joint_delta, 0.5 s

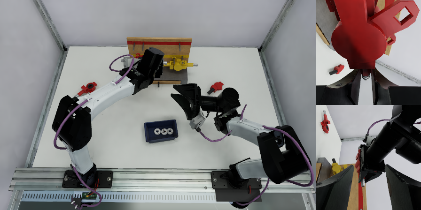R joints 22 78 29 62 -65 -77, 270 -46 256, 5 100 8, 3 -8 100, 55. L joints -40 102 85 -19 -28 -109, 440 9 230, 85 -9 -52, 52 -5 85, 17. Camera -174 16 938, 50 0 -87, 1 -100 0

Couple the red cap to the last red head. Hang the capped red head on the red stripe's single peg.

R500500500500500500499 L504556582423437455483
